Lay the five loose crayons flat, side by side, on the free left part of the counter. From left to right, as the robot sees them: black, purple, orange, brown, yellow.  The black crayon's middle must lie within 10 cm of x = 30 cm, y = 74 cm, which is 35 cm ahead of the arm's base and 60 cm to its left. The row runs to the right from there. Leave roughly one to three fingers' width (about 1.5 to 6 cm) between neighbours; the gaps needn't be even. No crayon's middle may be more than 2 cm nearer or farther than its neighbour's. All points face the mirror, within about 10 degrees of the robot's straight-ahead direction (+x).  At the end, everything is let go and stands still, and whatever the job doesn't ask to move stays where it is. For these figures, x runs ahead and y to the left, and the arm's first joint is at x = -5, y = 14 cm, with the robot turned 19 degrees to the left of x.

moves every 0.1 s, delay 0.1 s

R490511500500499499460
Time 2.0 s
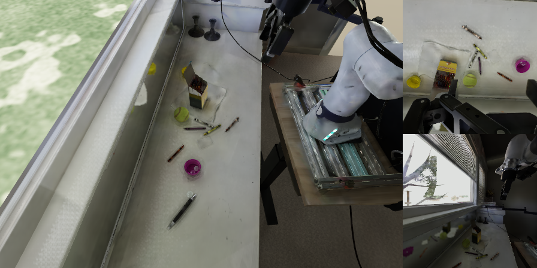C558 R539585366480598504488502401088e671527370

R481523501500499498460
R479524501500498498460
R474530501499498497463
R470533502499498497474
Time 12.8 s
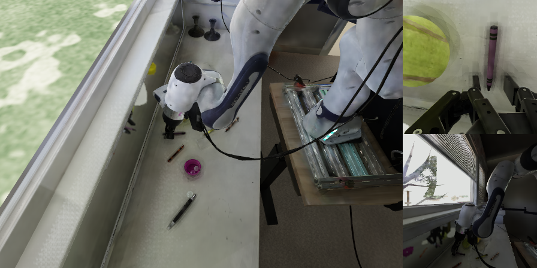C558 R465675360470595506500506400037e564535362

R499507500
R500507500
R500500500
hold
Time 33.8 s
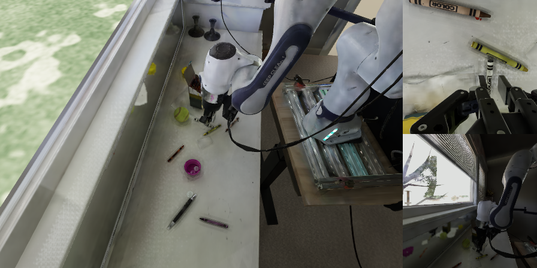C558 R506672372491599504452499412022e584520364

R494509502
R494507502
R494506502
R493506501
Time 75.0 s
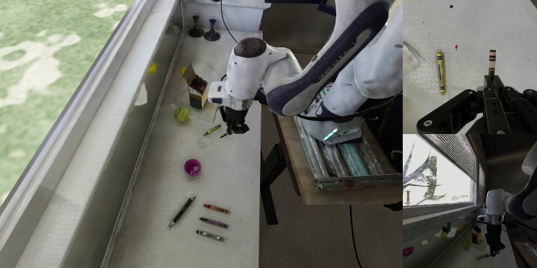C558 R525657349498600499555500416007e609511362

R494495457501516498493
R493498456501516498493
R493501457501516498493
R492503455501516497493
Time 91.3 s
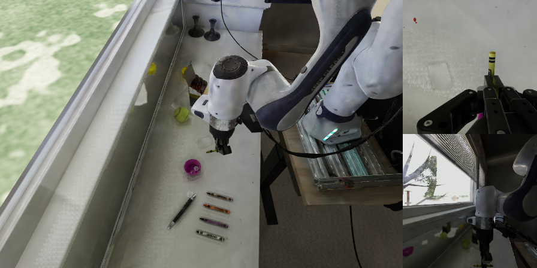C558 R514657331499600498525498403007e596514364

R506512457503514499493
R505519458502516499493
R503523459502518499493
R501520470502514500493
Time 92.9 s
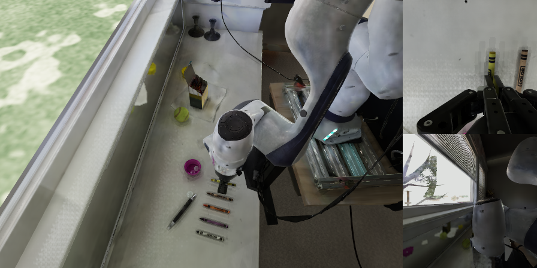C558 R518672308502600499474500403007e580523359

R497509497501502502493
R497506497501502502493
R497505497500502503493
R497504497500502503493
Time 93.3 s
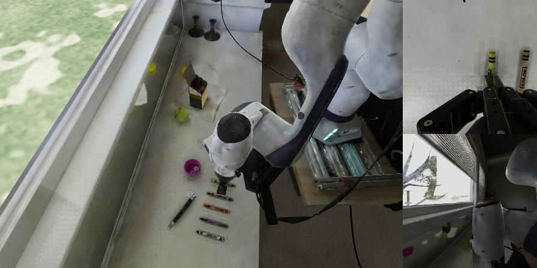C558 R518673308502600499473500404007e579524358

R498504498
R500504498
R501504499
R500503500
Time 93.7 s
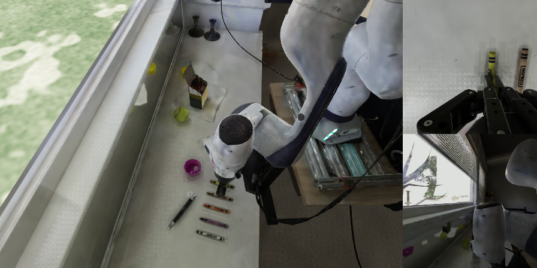C558 R517674307500600500472500404007e578524358

R500502501
R500501501500500500518
R500501501500500500518
R500500501500500500518
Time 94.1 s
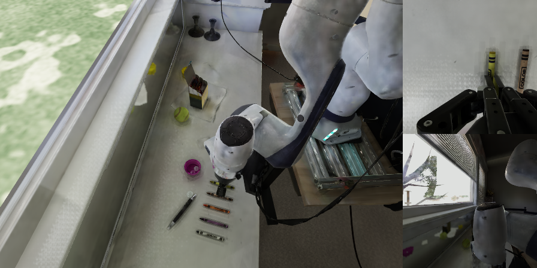C558 R518675307500600500472500404011e577524358

R500500501500500500508
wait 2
R500491500
R500483500
R500462500
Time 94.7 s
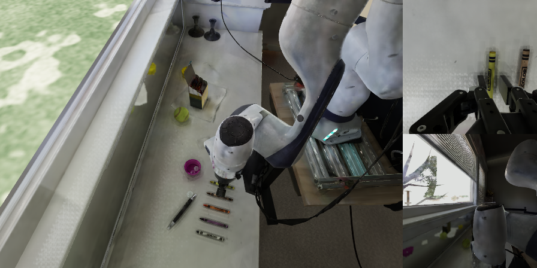C558 R517675307500600500472500404025e578524358

R501443501
R504428504
R506419507502498499500
R508428508502497499500
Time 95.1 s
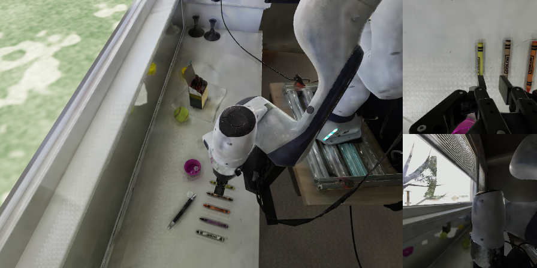C558 R515663305499600498470498405025e585520359

R510441508502497498500
R511463507501497497500
R511480506501498497500
R511492505500498496500
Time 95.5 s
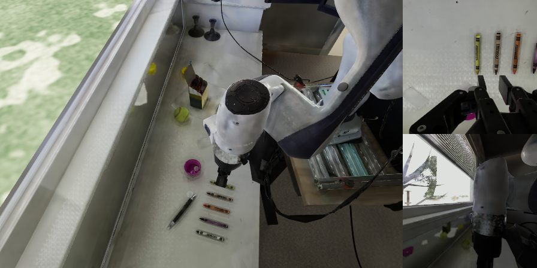C558 R515647306497600500470499405025e598514359

R511497504500498496500
R511497504500498496500
R510497504500498496500
R508496503500498497500
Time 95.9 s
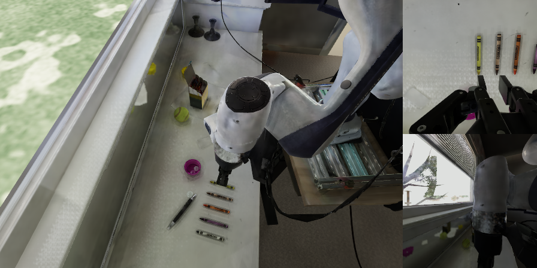C558 R516646306498600500470500405025e600514359

R505496503
R503496502
R502497501
hold
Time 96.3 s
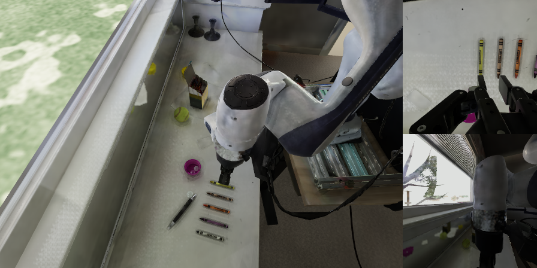C558 R517645307500600500472500404025e601514359

hold
hold
hold
hold
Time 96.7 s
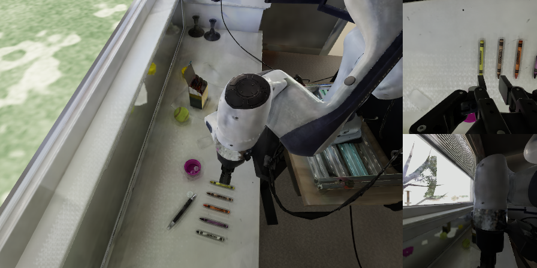C558 R518645307500600500472500404025e601513359

hold
hold
hold
hold
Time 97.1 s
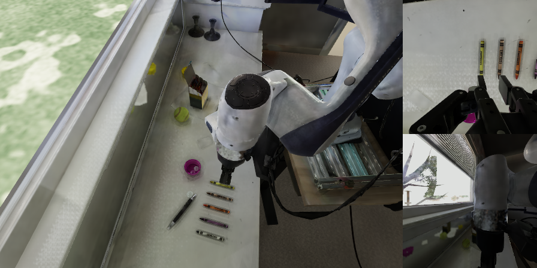C558 R518645307500600500472501404025e601513359

hold
hold
hold
hold
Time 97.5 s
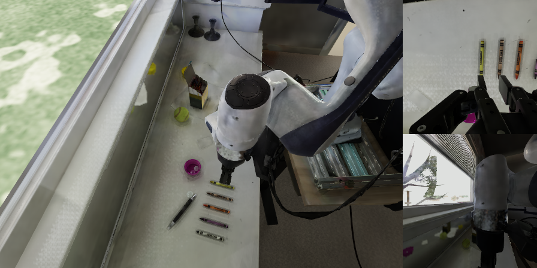C558 R518645307500600500472501404025e601513359

hold
hold
hold
hold
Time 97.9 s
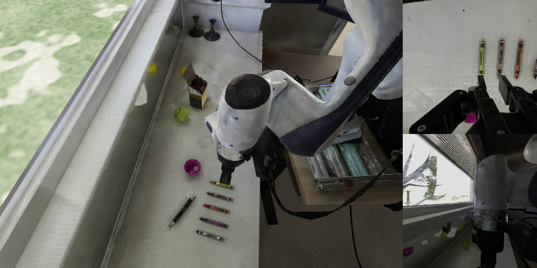C558 R518645307500600500472501404025e601513359

done
